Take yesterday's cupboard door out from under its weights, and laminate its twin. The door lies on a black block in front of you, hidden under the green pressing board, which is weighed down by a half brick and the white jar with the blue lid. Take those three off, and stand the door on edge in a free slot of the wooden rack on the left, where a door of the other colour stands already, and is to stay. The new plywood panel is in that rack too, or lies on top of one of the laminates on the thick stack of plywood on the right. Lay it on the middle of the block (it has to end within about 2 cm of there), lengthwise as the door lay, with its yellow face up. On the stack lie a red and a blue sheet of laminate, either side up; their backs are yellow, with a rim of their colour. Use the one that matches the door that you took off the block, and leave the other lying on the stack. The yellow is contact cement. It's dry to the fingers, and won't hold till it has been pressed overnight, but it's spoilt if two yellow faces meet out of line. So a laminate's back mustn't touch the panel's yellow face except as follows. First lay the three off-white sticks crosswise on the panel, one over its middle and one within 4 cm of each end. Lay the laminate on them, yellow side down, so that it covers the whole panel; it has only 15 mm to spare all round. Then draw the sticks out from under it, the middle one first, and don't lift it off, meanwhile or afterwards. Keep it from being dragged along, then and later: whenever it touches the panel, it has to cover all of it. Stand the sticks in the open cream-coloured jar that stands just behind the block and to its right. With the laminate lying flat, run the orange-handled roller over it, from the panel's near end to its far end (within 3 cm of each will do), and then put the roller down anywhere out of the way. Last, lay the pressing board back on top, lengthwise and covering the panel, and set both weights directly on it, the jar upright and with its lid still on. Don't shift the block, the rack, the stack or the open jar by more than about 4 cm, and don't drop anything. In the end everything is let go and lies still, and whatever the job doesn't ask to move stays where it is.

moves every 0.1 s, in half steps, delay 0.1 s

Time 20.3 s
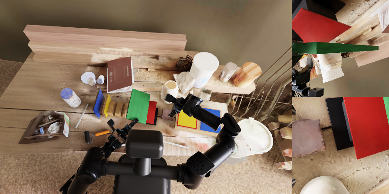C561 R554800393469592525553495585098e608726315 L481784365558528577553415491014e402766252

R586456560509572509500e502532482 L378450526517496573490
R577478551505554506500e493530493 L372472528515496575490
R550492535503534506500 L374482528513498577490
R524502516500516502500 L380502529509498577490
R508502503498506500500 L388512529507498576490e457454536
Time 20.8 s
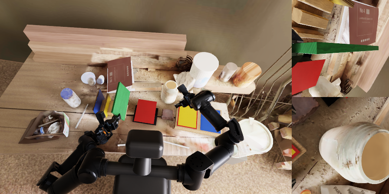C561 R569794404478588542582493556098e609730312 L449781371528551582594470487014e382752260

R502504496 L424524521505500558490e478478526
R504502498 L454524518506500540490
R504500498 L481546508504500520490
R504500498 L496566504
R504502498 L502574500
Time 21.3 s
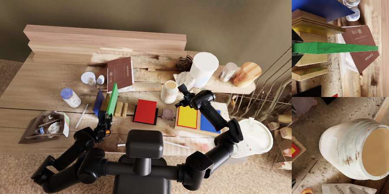C561 R569794404479588541582494556098e609730312 L437793374511555583599502486014e378748265

R504502498 L502572500
R504502500 L502550504
R504502500 L502532504e519522490
L501506506504498498518e513514493
L498500502502498498518
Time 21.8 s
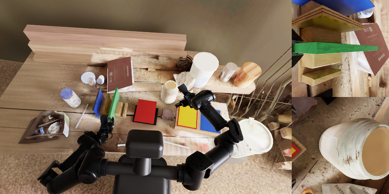C561 R569794404478589541583494556098e609730312 L438805374511555583599501486015e382753263

L498498500500500500515
L498500500500500500505
hold
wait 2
R512500501502516504500 L494484480
R526502504505532510500 L492472459
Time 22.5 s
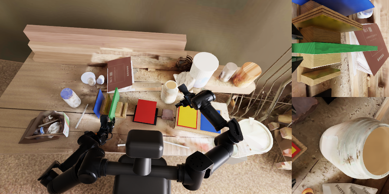C561 R570794404480588543585494552098e609732311 L437804373511554583599500487031e382752260

R551510505507554511462 L501470444497500486500
R573518505509570511462 L508474439493500473500
R570526501509572511470 L531484441490498453500
R566534496507572507490 L553492443486496437500
R543532492505554506500 L570502455485496431512e552524437
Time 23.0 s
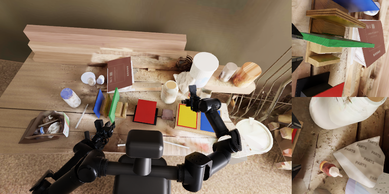C561 R586796407504583556600497496061e608741304 L444797359529552580593466488031e383747248

R523530492502538504500 L581508466487496429512e562540450
R508516495502518502500e485528489 L592518479489496429508
R496506498e489516495 L599520489489498429500
L609524502489500427500
L612526514491500427500
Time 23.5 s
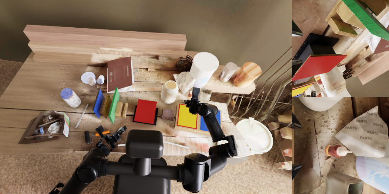C561 R589800406512582556598499480061e606748301 L469800353557531576552415495041e399758242

L613528525493502430500e596580535
L614530535494504432500e597576551
L584518538493502448500
L558510535495502466500
L528502519498500484500
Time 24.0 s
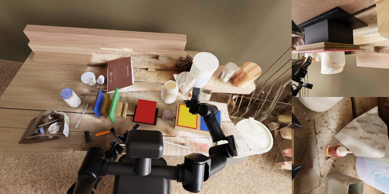C561 R589800406512582556598499480061e606748300 L491806360567502574503400500041e416772249

L511500507
Le491500507
Le491500507
hold
hold
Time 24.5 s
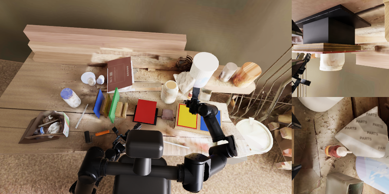C561 R589800406512582556598499480061e606748300 L493806361567501574501400501041e418774253

hold
L522498524
L545500546502502498500
L547494550
L540496542
L522498522500500500460e493506535
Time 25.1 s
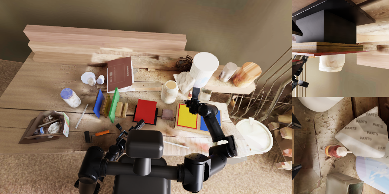C561 R589800406512582556598499480061e606748300 L500806370568500574500400500041e422777259

L509498507500500500460e476500524
L504502498500502502470
L504498498500502500481
L504498498500502500481
L504498500500502500481
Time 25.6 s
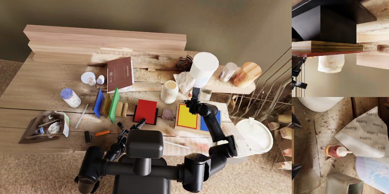C561 R589800406512582556598499480061e605748301 L501806371568501574501400500019e419777263

L504498500
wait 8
R501518506 L496472500503498508490
R501534512 L492444501503498514490
R501540512 L465412507510498537490
R501532512 L437400512516496563490
R503522508 L415396518521494568490
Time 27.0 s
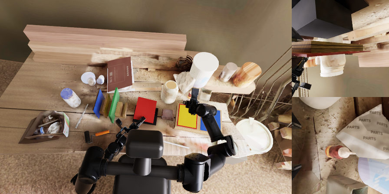C561 R589807408512582556598499480061e604749301 L496793372565517574530405496019e411774263

R500516504 L413410516519496569490
R500512502 L407432519517496573490
R500512500 L406440521517496573490
R499510494 L404458523515498573490
R499510488 L406472525513498573490
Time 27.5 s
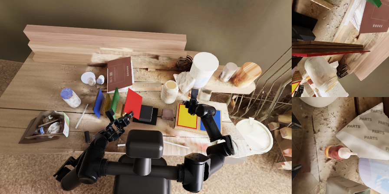C561 R589808409512581557598500480061e604750301 L472780375542545579582444488019e392764270

R495510472 L408496525513498573490e456460546
R494510458 L414510522513500573490e468468541
R496510454 L439530516507500558490
R496510456 L467538513506500542490
R500486474 L486560505502500520490
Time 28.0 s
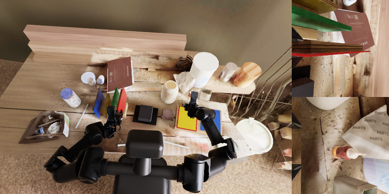C561 R587808401512581557598500480061e606751297 L454786379512555583599499486019e384757279

R503462494 L496572502
R507466505e499498508 L498578498
R505480508e494504505 L498580496
L500558496e520520478
L500540496e518516482
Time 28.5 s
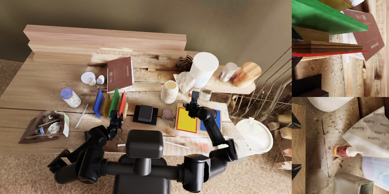C561 R587803400512582556598500480061e606751295 L454803380511555583599501486019e386760277

L500516498500498500515
L498504498500498500515
L498504498500500500513
L498504498500500500505
L496504498
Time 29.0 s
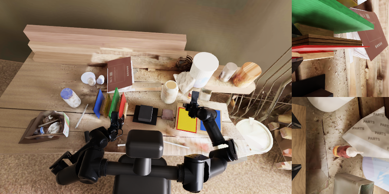C561 R587803400512582556598499480061e607751295 L454804380512554583599500486033e388761275

L496504498
L496504498
L496502500
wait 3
R484494477498492500500 L494486478
R467488453498482502500 L492472455
R450484416492456497477 L490464439502498500500
R439486389485436491477 L486464435502494500500
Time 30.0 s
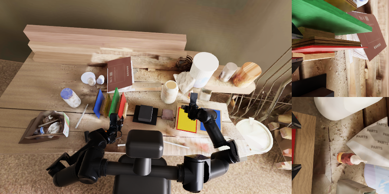C561 R580801391502583555600500497054e610748291 L452800373510554584599501487033e384757269

R440490379485428487484 L448474437508484497500
R444498375485428485500 L412482440514474497500
R448508370482428484500 L390512462506486499506e472428420
R448514370482428482500 L383528491502502502506e471426445
R452520372480430482500 L391538536500512504505
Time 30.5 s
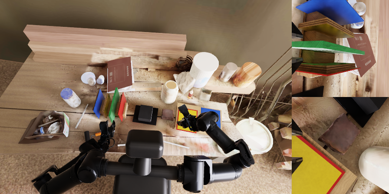C561 R566801363483591538584493554039e619737285 L436796364503546589600498497036e378745257

R454526370480430480500 L418550564498520504500
R462538377480432480500 L452536571500512504500
R465546381476432480500 L480524564502504504500
R478540418480448484500 L501512534
R484528455487464491500 L501502514e508514501
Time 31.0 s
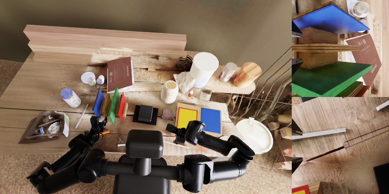C561 R556811331485599507534498594039e621732287 L422805377511547588599501487039e375742262

R493514487494482497500 Le506508495
R495504494
L500496502
hold
hold
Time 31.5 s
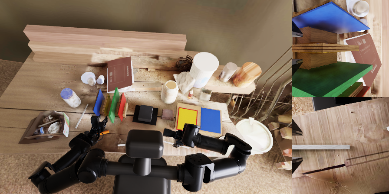C561 R555813329487599504526500597039e620731290 L422805377512547588599501486039e376745263

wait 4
L502508518
L503516534
L505518536
L505514532
L504508518500500498460
L501502506500500500460
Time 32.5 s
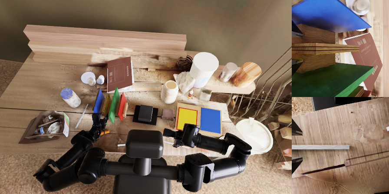C561 R555813329487599504526500597039e620731290 L423808384512546588599500487028e378749266

L502502500498500500472
L500502500498500500484
L500502500500500500484
L500504498500500500484
hold
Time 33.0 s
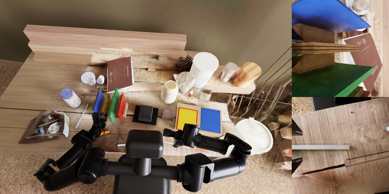C561 R555813329487599504526500597039e620731290 L423808384512546588599500487016e377748267

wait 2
R496526502 L500472498
R492552505502500500500 L500440498
R494558499 L502390504
R493550495 L502362504
R498528496500500498462 L518348504509500491490e488472483
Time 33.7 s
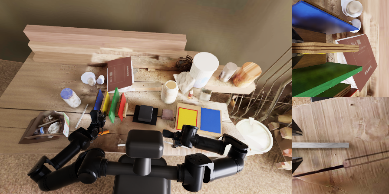C561 R554822331487599505526499597039e618735291 L423791383511548587599499487016e374743266

R500510496500500498462 L532352503514496481490e507506471
R500500498500500500474 L564370500522492462490
R502500498500500500491 L592386497529492449490
R502500498500500500491 L625430488528498437490
R502500500500500500491 L641462487528504431490e608620474
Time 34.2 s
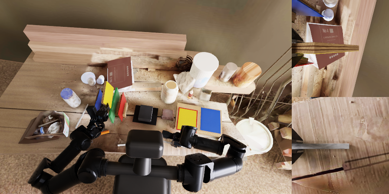C561 R554823330487599505526499597010e618736291 L441762383520524595594467489016e382750261

L651504480515512430490e628616468
L645524480510516431490
Re501492508 L637548479500520434490
Re501490510 L628566478490522437490
L618580477480524440490
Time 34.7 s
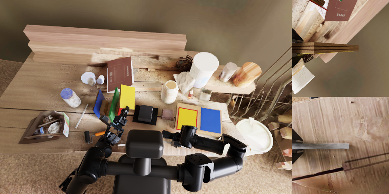C561 R554824330486599505526499597010e618735292 L477770377541500591555420475016e407771255

L610588476474526440490
L596602475466526443490
L584610476461524447490
L555606485470516461490
L533596493479510474490
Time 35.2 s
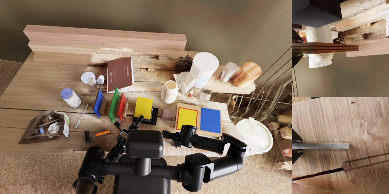C561 R554823330487599505526499597010e618735292 L499796370559500581506400496016e420776257

L516568500489506487490
L508536503e492504527
L502510504502500498516e484502522
L502500502502502500516
Re499492510 L502498502500502500514
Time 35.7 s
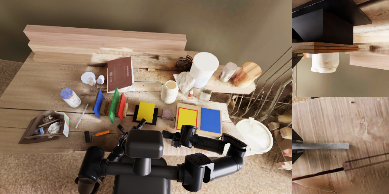C561 R554823330487599505526499597010e618734292 L501806370561501579500400501027e421777261

Re499492510 L502498502500500500505
hold
hold
hold
hold
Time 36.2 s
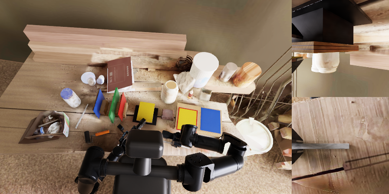C561 R554823330487599505526499597010e618732294 L501806370561501579500400501031e417776260

R496472502 L484498479
R493444507500496500491 L468498457
R466416545504486504491 L430502444491512513500
R447404573505478506491 L402500445482524524500
R427406601507476505491 L374490464483532528500
R422414612507476505491 L365488473482536526500
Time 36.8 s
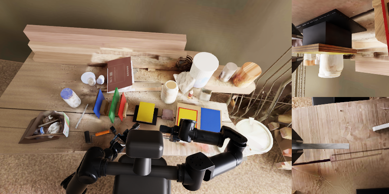C561 R545806340484599501514501599010e614728305 L483805358571516568512401511031e399765259

R417430620506482503491 L356488489485536528500
R417440622506486501491 L357492495485538530500
R413456623504490502491 L354496508489540533506e417394576
R413466625504494500491 L353496516493538535506e441404582
R413484623502500498491 L354492530495536537505
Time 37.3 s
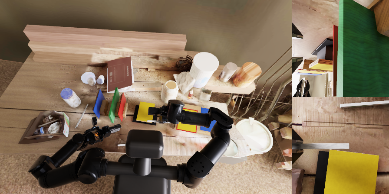C561 R525794370482598501504500600010e595722327 L448804356582543537541410514035e373740275

R411494623502506498491 L357494536498538538500
R415512621502512496491 L357496544502536542500
R419524616501516494491 L360494551504534544500
R437534582499514494491 L367490563507534548500
R457536552500510496491 L374490574511532551500
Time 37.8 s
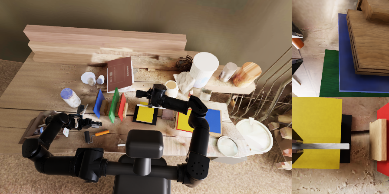C561 R507797399486599504515499599010e568721340 L410807363565575508576435494037e370730294

R478538520 L383492581513530555500
R488538501 L387500579512528561500
R494522497498500500517 L401508582514522563500
R494508497498500500517 L407514583514516565500
R494500499500498502514 L436516564512506545500
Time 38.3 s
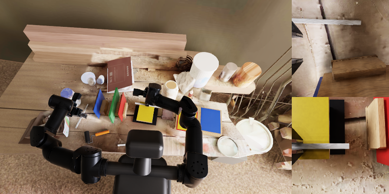C561 R505803402487599503518499598022e558724341 L378810382514599509595489470037e375730309

R494500497 L464516548512498523500
R496500496 L480510522507496509500
R496500498 L496504504
R496500498
R496500498
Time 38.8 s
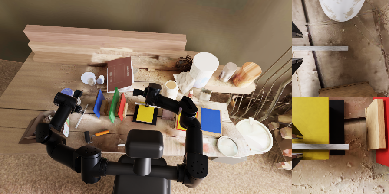C561 R505803401486599503517499598026e561723341 L374812388504599514596500471037e378732313

R496500498
R496500498
R496500498
R496500498
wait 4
R502480498
R504460498500498502500
R500450474494486519500
R493454448489474535500
R486470415488472541500
R475482386488472541500
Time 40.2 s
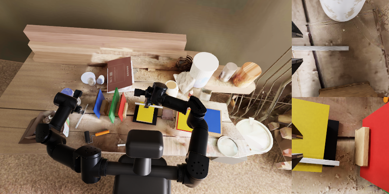C561 R501793391466594494500507600026e572724338 L374812388504599514596500471037e378732313

R465502369491476531513
R464516371496484520513
R458528369499490510508e527562463
R458536371500494504500e507568465
R452546370504498498500
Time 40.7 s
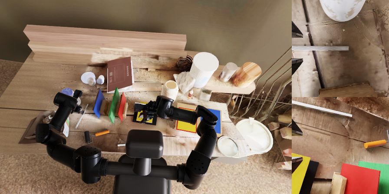C561 R490797360452587487485506599038e583735330 L374812388504599514596500471037e378732313

R454552374505500491500
R448552374505502487500
R450558380506506483500
R457546406505504485500
R465534431501504490500
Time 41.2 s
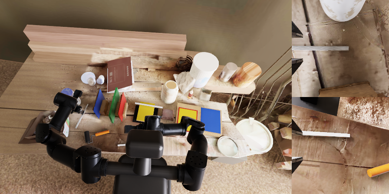C561 R480810334463593497491499600038e573751325 L374812388504599514596500471037e378732313

R483520467501504494500
R495508488
hold
hold
hold
